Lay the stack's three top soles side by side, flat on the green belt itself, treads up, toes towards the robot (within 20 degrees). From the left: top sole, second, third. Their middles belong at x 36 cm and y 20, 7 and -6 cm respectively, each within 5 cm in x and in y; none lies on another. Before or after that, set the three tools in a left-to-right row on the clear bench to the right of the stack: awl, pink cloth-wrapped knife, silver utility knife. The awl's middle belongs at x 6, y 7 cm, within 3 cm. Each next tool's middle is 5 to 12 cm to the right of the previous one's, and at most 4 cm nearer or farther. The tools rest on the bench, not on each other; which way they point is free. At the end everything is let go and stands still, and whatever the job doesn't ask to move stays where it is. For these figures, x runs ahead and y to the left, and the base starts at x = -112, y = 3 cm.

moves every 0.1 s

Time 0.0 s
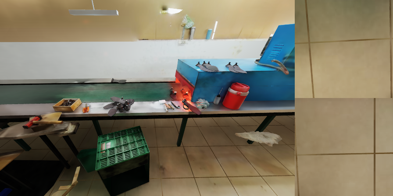C530 R603744301498594535600502500084e610648196 L383747281500594533600501498083e379641180 E500531

L498500501e498500501 B500500499
L489498503499501501500e492500503
L480496506499502501500e486501507
L471494511498503502500e479501511
L463492513497504502500e472500515
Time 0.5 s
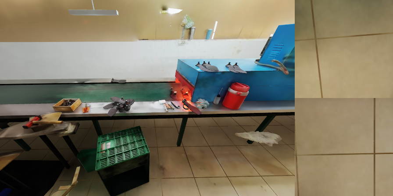C530 R603744301498594535600502500084e610648196 L375746281499596529600502495083e372641183 E500531

L457487516497506502500e466498517
L453483519497507502500e461496520
L450478523497508502500e458494524
L448471526497509501500e455491527
L449463529497511500500e451487529
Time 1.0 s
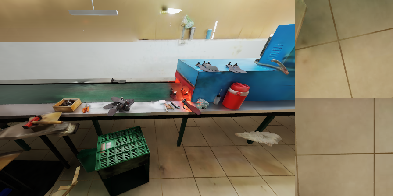C530 R603744301498594535600502500084e610648196 L350735292502598522598503479083e351638195 E500531

L451456531497512500500e450482531
L454449532498514499500e450478532
L457440533499516498500e449472533
L463433532499517497500e450467534
L468426532500519497500e451462534
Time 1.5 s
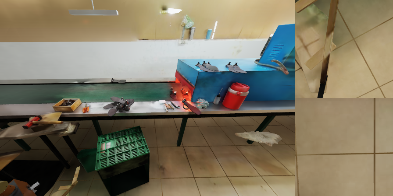C530 R603744301498594535600502500084e610648196 L329705308512598515587497451083e325624212 E500531

L476419530501521496500e454457533
L482415525502522496500e458454530
L488411521502524496500e462451528
L494409515502525497500e466448526
L498408510504525497500e470446522
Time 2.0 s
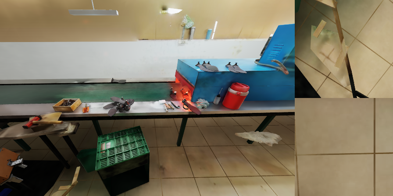C530 R603744301498594535600502500084e610648196 L323660318527596509557492418083e305599228 E500531

L504411504504526496500e474446518
L507413498503526497500e478445517
L510416493503526498500e482446514
L512423490504525497500e487450510
L512430486503523498500e490453507
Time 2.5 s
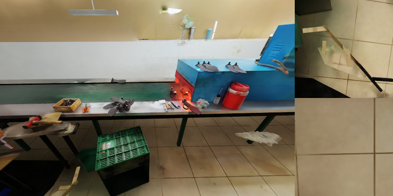C530 R603744301498594535600502500084e610648196 L328616315536593499512495401083e295573235 E500531

L511438485503521499500e493457505
L511445484503519499500e495462503
L509455485502516499500e497468502
L508465488501513500500e498474502
L506475491501509500500e499481501
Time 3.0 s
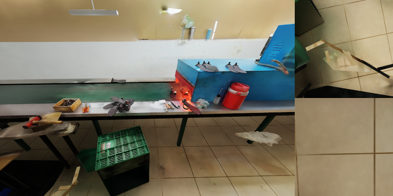C530 R603744301498594535600502500084e610648196 L333592307537593491481498402083e292556238 E500531

L503486495501505500500e499490499
L501494498e500496499
L501498500
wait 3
B505500497
B510499495
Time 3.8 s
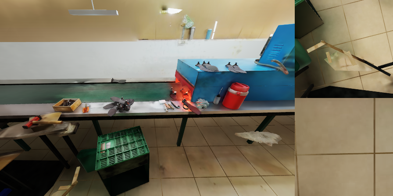C530 R603744301498594535600502500084e610648196 L334589307536593491478499402083e292554238 E500531

B515498493
B518498491
B519497491
B519497491
B519497490
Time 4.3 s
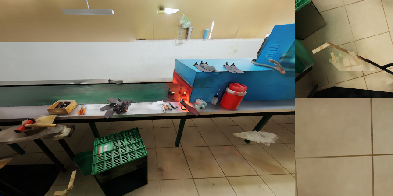C531 R602743299499594535600502499084e608647194 L334588308536593490477499403083e291553240 E500531

B519497490
B519496491
B520496491
B520496491
B520496490
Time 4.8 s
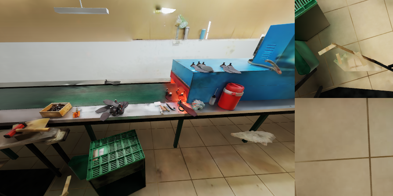C531 R608741299499594535600502498084e613646193 L339587309536593490477499403083e296551241 E500531

B519497490
B519497490
B519497491
B519496491
B520496491
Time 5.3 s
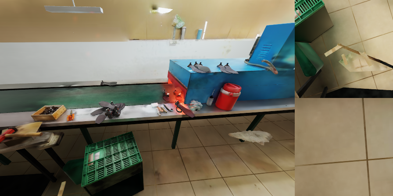C530 R603744297499594535600502499084e609648192 L335590306536593490477499403083e292554237 E500531

B520496491
B520496491
B519497490
B519497490
B519497490
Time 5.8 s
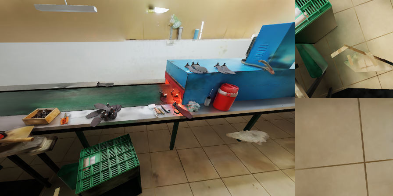C531 R607745300499594535600502499084e614649195 L339590309536593490477499403083e296554240 E500531

B519496490
B519496491
B519496491
B519496491
B520497491
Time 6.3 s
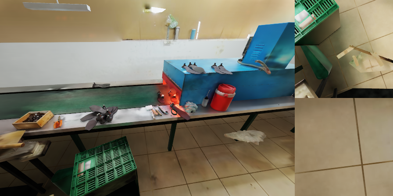C531 R604747297499594535600502499084e610651191 L335593305536593490477499403083e293557237 E500531

B520497491
B520497491
B519497490
B519496490
B519496491
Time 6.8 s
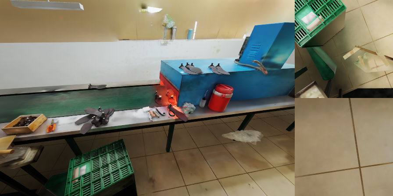C531 R602744299498594535600502501084e610649194 L333590303537593491479499402083e292554234 E500531

B519496491
B520497491
B520497491
B520497490
B520496490
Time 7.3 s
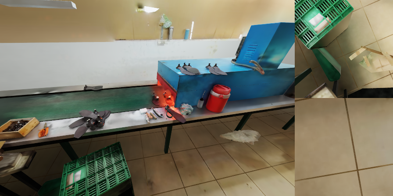C531 R601746302498594535600502500084e608651196 L332592307536593491478499402083e290556238 E500531

B519496490
B519496490
B519497491
B519497491
B520497491
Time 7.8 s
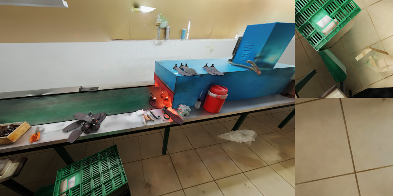C532 R599747301498594535600502500084e607652195 L330593306536593491478499402083e289557237 E500531

B520497491
B520497491
B519496490
B519496490
B519496491
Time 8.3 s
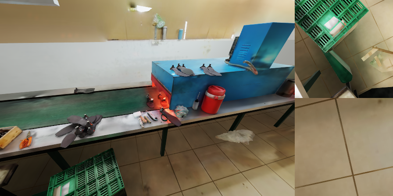C529 R602741302499594535600502500084e609645197 L333586308536593491478499402083e291551239 E500531

B519497491
B520497491
B520497491
B520497490
B520497490
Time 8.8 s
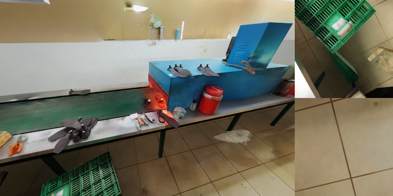C530 R604741302497594535600502503084e615645197 L335587300537593492481499402083e296551229 E500531

B519497490
B519496491
B519496491
B519496491
B520497491
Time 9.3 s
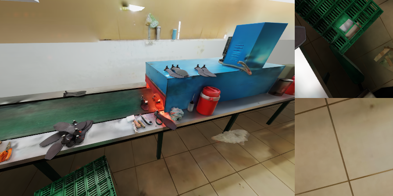C532 R603745300498594535600502501084e611649195 L334590304537593491479499402083e293555235 E500531

B520497490
B520497490
B520497490
B520497490
B519497491
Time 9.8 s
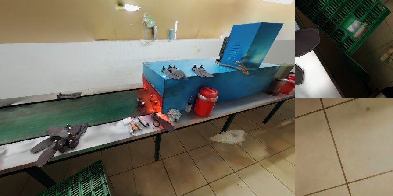C531 R604742302498594535600502501084e611646197 L335588307536593491479499402083e294552237 E500531

B519497491
B519496491
B520496491
B520496491
B520497491
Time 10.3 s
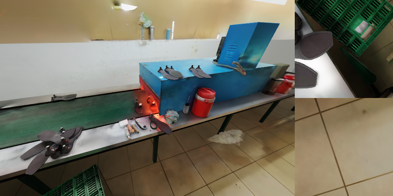C531 R604745301499594535600502500084e611650196 L336591308536593491478499403083e294555239 E500531

B520497490
B520497490
B519497490
B519497490
B519497491
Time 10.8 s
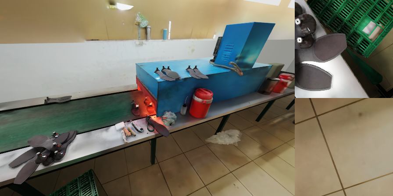C531 R606746301498594535600502500084e613650196 L337591307536593491478499402083e295555238 E500531

B520497491
B520497491
B520497491
B520497491
B520497490
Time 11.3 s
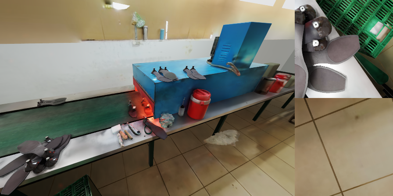C531 R603742297499594535600502499084e610647192 L335588305536593491478499403083e292552236 E500531

B519497490
B519497491
B519496491
B520496490
B520497491
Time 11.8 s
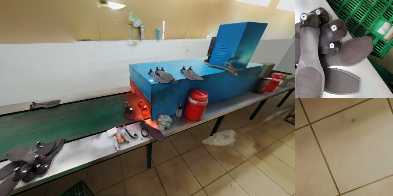C531 R605743297499594535600502500084e612647192 L336588303536593491478499402083e294553234 E500531

B520497491
B520497490
B520497490
B520497491
B520497491
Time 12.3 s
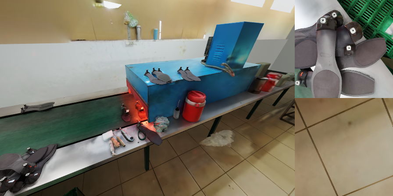C531 R602745301499594535600502499084e608649195 L333591309536593490477499403083e291555241 E500531

B519497490
B519497491
B519497490
B520497490
B515497493
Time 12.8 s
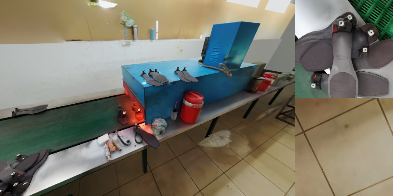C531 R602744302498594535600502500084e610648197 L334589308536593491478499402083e292554238 E500531

B510498496
B505499498
hold
hold
hold
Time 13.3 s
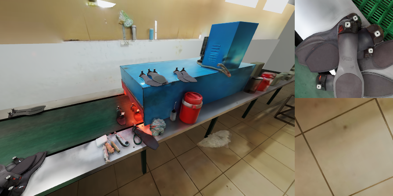C531 R607747299498594535600502501084e614651194 L338592303537593491479499402083e297556234 E504532

E725544
E725544
E679516
E609501
E537500
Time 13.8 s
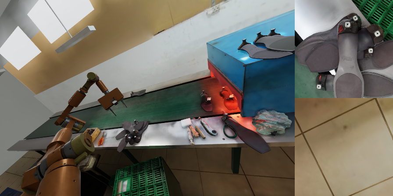C528 R618742221520594528578502438084e557646134 L412587393523593470422499437083e336552366 E544540

E506500
hold
hold
L502512499e499506499
L508542494e497519496
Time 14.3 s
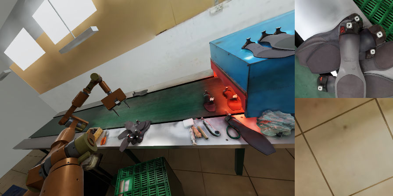C528 R617742219521594528577502436084e555646133 L416592394523593470421500439083e338554368 E545540

L512571486499498501500e493530490
L510581477e488533483
L504572473500498500500e486528479
L500546479e488517482
L498518490e495507492
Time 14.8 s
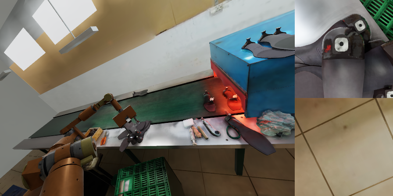C528 R617742219521594528577502436084e555646133 L419624384522593470422498437083e333566361 E545540

L499503498
hold
hold
hold
L502506499500500499460
L505511499499500499460
